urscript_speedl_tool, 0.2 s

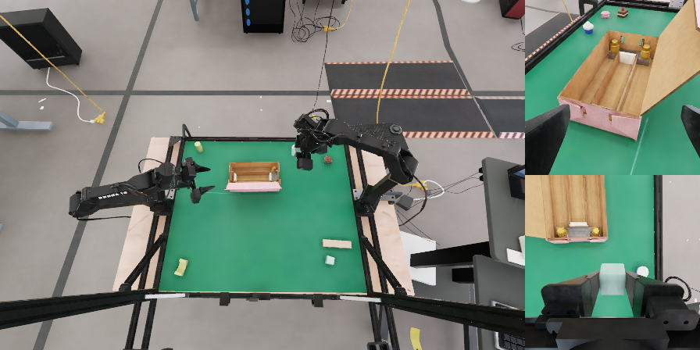R 136 838 490, -36 91 21, 4 -21 98, 29. L -227 873 383, 86 42 29, 31 0 -95, 79. Camera 1027, -1 91 41, 100 1 0

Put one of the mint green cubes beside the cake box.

speedl(in_tool([-0.028, -0.017, 0.073, 0.10, -0.17, 0.00]), a=5) # right
rq_move(199) # right
speedl(in_tool([0.000, 0.000, 0.000, 0.00, 0.00, 0.00]), a=5) # left
rq_move(3) # left
